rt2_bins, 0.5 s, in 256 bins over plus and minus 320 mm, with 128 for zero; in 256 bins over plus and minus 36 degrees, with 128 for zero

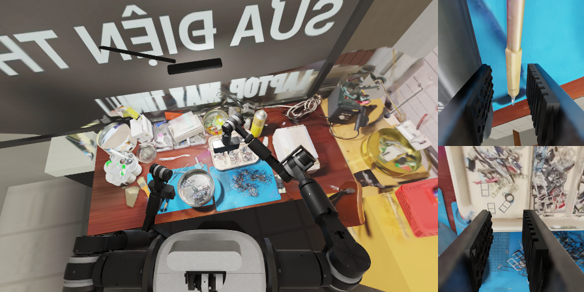R 557 -60 143, 1 1 -100, 21 -98 -1, 21. L 305 299 35, -36 0 -93, -31 -94 11, 24. Camera 72 -38 1249, 43 2 -90, 0 -100 -2

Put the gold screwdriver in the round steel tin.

0 128 128 128 128 128 128 187 129 128 123 129 128 127 255
